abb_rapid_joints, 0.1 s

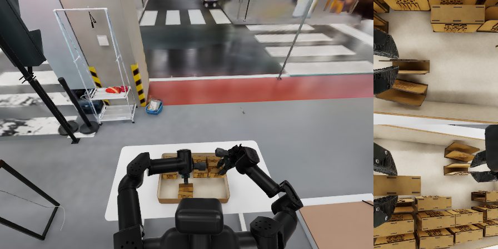R joints -48 -48 44 -105 6 46 85, 481 -188 181, 3 41 -91, 100 -5 1, 34. L joints -94 15 -103 -93 48 71 -39, 446 30 118, 0 -2 -100, -100 -1 0, 14. Camera -98 42 1249, 69 -3 -72, -5 -100 -1
T_ROB_R: MoveAbsJ [-48.4,-47.8,43.5,-104.8,6.5,45.6,84.7], vmax, fine, tool0;
T_ROB_R: g_MoveTo 34.0;
T_ROB_L: MoveAbsJ [-94.3,15.3,-103.4,-93.3,48.3,71.2,-38.5], vmax, fine, tool0;
T_ROB_L: g_MoveTo 13.7;

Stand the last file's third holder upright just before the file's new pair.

T_ROB_R: g_MoveTo 20.8;
T_ROB_L: MoveAbsJ [-95.1,14.4,-105.0,-92.8,47.6,70.4,-39.5], vmax, fine, tool0;
T_ROB_L: g_MoveTo 14.5;
